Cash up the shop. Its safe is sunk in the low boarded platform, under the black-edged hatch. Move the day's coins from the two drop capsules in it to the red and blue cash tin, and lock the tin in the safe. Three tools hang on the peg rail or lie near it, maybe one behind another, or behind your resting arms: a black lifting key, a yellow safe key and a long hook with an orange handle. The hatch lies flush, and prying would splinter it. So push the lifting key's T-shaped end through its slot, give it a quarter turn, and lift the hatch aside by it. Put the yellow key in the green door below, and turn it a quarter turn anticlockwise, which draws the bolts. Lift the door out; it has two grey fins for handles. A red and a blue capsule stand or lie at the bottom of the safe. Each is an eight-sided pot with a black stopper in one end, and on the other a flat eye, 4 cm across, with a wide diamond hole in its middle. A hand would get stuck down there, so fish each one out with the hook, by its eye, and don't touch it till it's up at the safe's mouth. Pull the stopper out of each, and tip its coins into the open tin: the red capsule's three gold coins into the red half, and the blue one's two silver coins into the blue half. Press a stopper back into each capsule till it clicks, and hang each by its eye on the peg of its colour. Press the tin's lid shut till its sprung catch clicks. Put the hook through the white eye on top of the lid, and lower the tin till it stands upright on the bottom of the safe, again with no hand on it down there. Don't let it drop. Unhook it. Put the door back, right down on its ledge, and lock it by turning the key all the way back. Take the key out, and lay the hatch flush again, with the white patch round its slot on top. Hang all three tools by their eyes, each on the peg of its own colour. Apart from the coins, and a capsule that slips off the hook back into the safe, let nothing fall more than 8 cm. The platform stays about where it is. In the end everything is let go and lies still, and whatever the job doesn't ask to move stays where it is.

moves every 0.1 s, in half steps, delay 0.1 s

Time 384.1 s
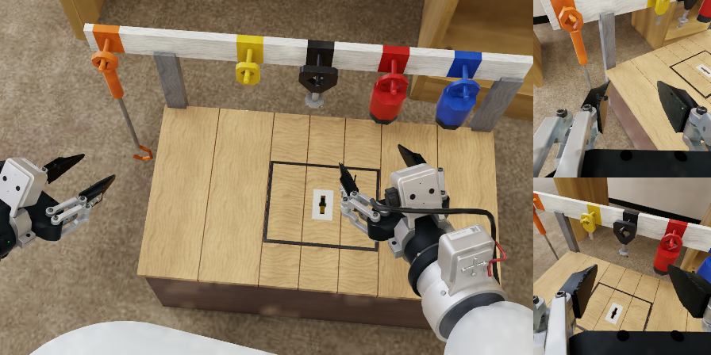C566 R531682334473540588596502528073e628630233 L446695341550546573583499444051e358621222

done
